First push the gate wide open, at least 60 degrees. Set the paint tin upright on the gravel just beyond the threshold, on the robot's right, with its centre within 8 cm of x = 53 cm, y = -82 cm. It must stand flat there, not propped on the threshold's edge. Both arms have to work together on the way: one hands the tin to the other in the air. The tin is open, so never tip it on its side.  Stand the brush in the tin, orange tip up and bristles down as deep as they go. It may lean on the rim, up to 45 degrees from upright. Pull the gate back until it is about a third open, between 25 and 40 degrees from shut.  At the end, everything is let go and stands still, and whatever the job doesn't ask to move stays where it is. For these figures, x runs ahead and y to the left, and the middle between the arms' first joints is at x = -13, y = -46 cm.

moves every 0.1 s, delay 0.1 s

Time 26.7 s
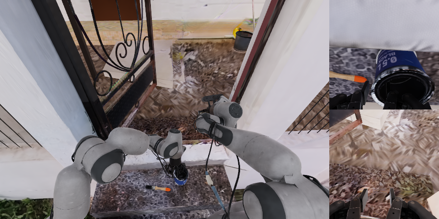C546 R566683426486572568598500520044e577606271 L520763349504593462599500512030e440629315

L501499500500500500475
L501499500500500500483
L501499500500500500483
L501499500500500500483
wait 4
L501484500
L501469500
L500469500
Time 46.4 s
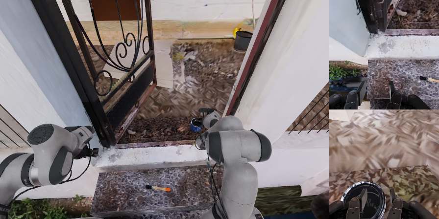C546 R578730450504568573600500494046e567621321 L409676342498595531600500506047e417635203

R497484478496499500500
R498487480496499500500
R498489482496499500500
R498490483496499500500
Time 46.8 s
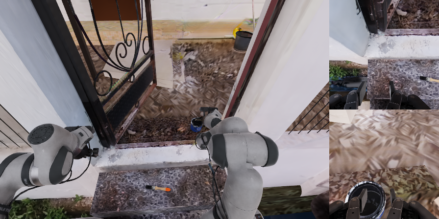C546 R577725447504568573600501494046e567618316 L409677342498595530600500506047e417634203

R499491484496499499500
R499491484496499499500
R499492484496499499500
R499494485496499499500
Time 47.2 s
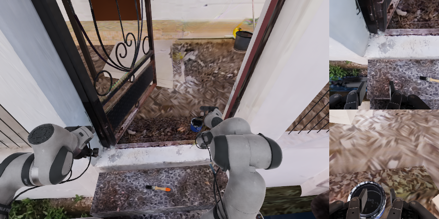C546 R577722446504569573600501494046e568616313 L409677342498595530600500506047e417634203

R499497486496499500500
R498499487497499500500
R499500488497499500500
R500500488497499499500
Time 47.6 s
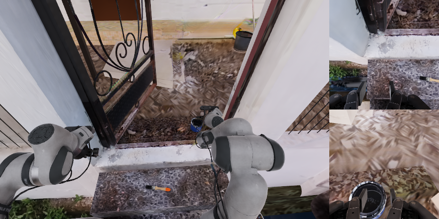C546 R577721446504569572600501494046e568615312 L409677342498595530600500506047e417634203

R500500489497499499500
R500499490
R500499492
R500499495
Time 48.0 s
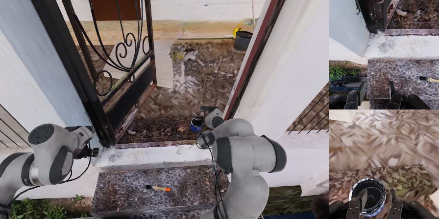C546 R577721444504570571600499495046e569614310 L409676342498595530600500506047e417634203

hold
hold
R499501502
R500501502
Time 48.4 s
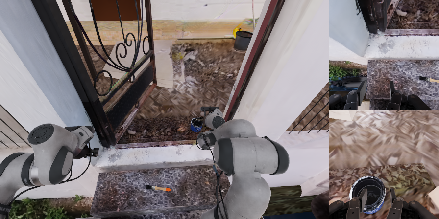C546 R577720442504571570600499495046e569614309 L409676342498595531600500506047e417634203

R500501503
R500501503
R500501503
R500501503
R500501503
R500501503
R493503500499498500500e500500501
R474507493496494498500e496498496
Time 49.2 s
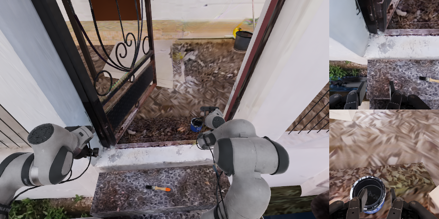C546 R577720442504571570600500495046e569614309 L409676342498595530600500506047e417634203

R446514480491487495500e490495489
R415520461486478491500e484491479
R388526436482469487500e481487466
R414517443486475490500e486487468
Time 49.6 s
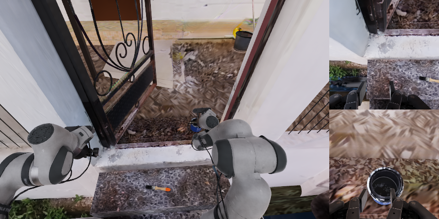C546 R561726437499577563599494509046e567613307 L409676342498595530600500506047e417634203

R409518423484471489500e489486459
R409522400482464486500e494485452
R432517416486470489500e497488460
R424520394483464488500e501488454
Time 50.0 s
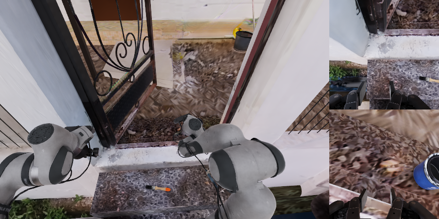C546 R531734416492588547591486540046e562610299 L409676342498595530600500506047e417634203

R429523374481458486500e506488451
R450516399485466490500e508491460
R453516384484462490500e513492457
R465516375482459489500e519493457
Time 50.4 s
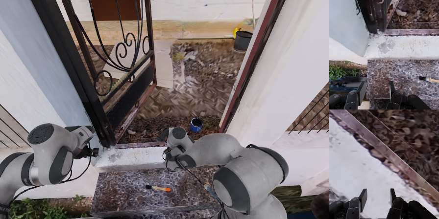C546 R510742385492596528568485572046e561608289 L409676342498595530600500506047e417634203

R477511402486468492500e517495466
R482510398486467493500e521496466
R491508403486467494500e523497469
R496508407486469494500e523498472
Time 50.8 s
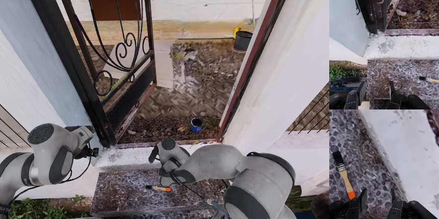C546 R502747355497599511538491592046e563606281 L409676342498595530600500506047e417634203

R498504427490476497500e521499477
R500500455494485500500e518499483
R501498476496492502500
R501497487497496503500
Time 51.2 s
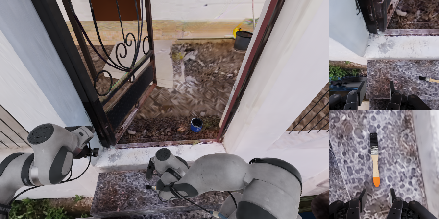C546 R502750336503600503517497599046e567606276 L409676342498595530600500506047e417634203

R499497490497497503500
R499497491497498503500
R499497491497498503500
R499497492498498503500
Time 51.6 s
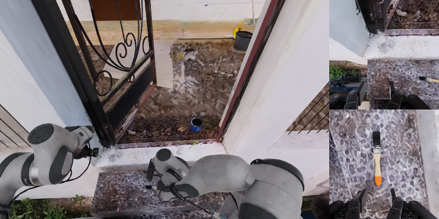C546 R502750335503600502515498599046e567606275 L409676342498595530600500506047e417634203

R499498494
R500499496
R500499499
hold
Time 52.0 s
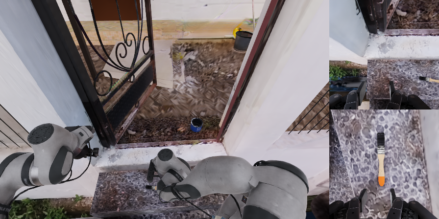C546 R502749333500600500513500599046e569606274 L409676342498595530600500506047e417634203

hold
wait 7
R499514501
R498528501
R498542501
